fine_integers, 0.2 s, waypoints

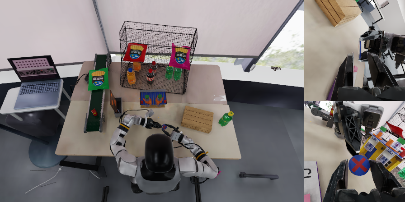R 265 -59 109, 59 80 -9, 72 -47 51, 34. L 273 -31 114, -10 -94 -32, -64 -18 75, 21. Camera -146 44 1126, 51 -2 -86, -1 -100 2
26454,-5945,10925,-15890,-14421,-19132,3399,27318,-3106,11431,17697,-7194,3753,2147

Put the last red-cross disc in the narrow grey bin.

26453,-5946,10923,-15862,-14437,-19141,0,27157,-3820,11042,17591,-7264,3731,2242
